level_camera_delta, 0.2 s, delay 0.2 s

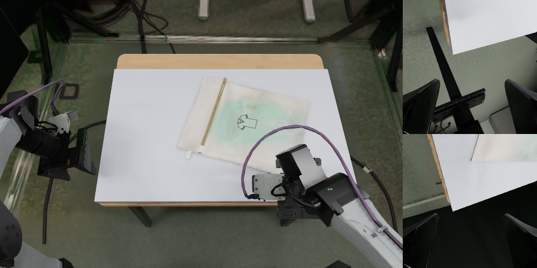R 274 742 233, 11 91 39, -1 -40 92, 87. L -316 754 272, 41 91 5, 91 -41 2, 87. Camera 893, 1 89 45, 100 -1 0

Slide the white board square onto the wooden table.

done
